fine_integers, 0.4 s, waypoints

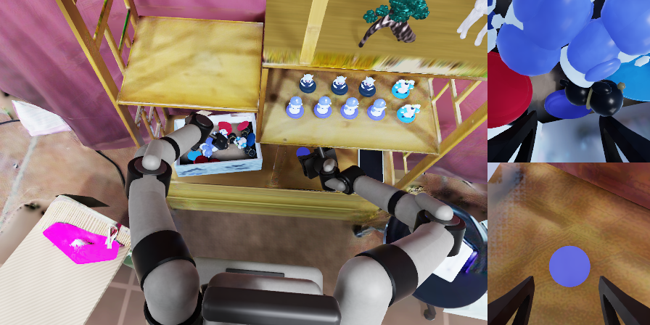R 496 -149 43, 62 34 -71, 49 -87 0, 56. L 540 247 28, 10 35 -93, -96 28 0, 54. Camera -28 40 1135, 41 1 -91, 6 -100 1
49562,-14853,4276,-26516,-6897,-10991,5629,54014,24659,2763,-16987,22576,3146,5407

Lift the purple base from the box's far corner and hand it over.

49566,-14853,4280,-26514,-6894,-11002,5722,53844,25128,1288,-16670,22773,3112,5472
